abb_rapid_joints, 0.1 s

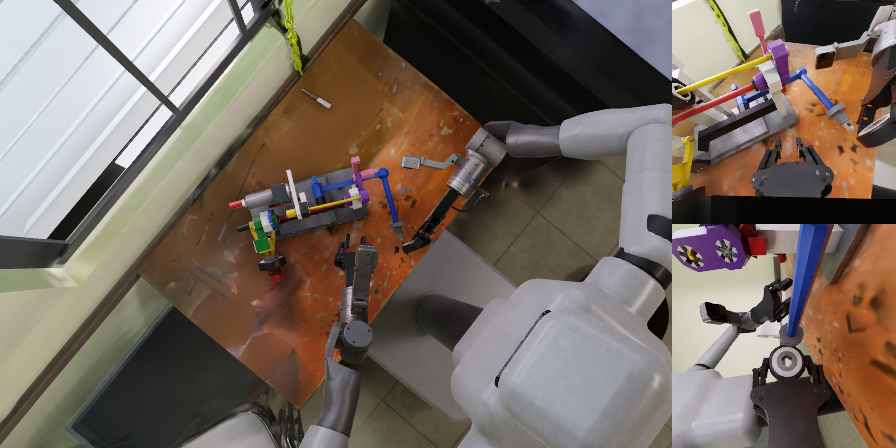R joints 19 54 -69 -81 95 39 54, 246 -75 73, -3 99 -10, -1 -10 -99, 66. L joints -41 51 91 -112 -48 14 14, 353 7 51, 48 -66 -58, -84 -53 -10, 28. Camera 368 78 1330, 3 -6 -100, -78 -62 1
T_ROB_R: MoveAbsJ [18.8,53.9,-68.9,-81.2,94.7,38.9,54.0], vmax, fine, tool0;
T_ROB_R: g_MoveTo 66.1;
T_ROB_L: MoveAbsJ [-41.4,51.3,91.2,-112.4,-48.1,14.2,13.9], vmax, fine, tool0;
T_ROB_L: g_MoveTo 27.6;

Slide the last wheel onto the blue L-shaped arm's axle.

T_ROB_R: MoveAbsJ [16.2,51.7,-68.3,-80.8,96.6,34.4,52.9], vmax, fine, tool0;
T_ROB_R: g_MoveTo 24.6;
T_ROB_L: g_MoveTo 28.6;
